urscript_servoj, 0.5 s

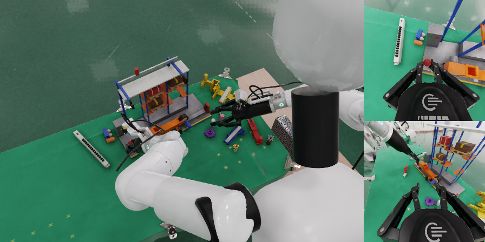R joints 63 -57 -37 30 -56 -68 -24, 490 -73 151, 40 81 -44, 90 -43 4, 52. L joints -71 69 81 -72 -8 -64 -2, 574 262 58, 62 22 -75, 33 -94 0, 24. Camera -133 351 1196, 52 -24 -82, -42 -91 0
servoj([1.0967, -0.9933, -0.6441, 0.5317, -0.9845, -1.1871, -0.4266]) # right
rq_move(120) # right
servoj([-1.2340, 1.2073, 1.4108, -1.2587, -0.1347, -1.1245, -0.0378]) # left
rq_move(193) # left

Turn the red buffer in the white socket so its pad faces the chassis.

servoj([-1.2387, 1.2610, 1.3964, -1.2122, -0.1317, -1.1727, -0.0679]) # left
rq_move(255) # left
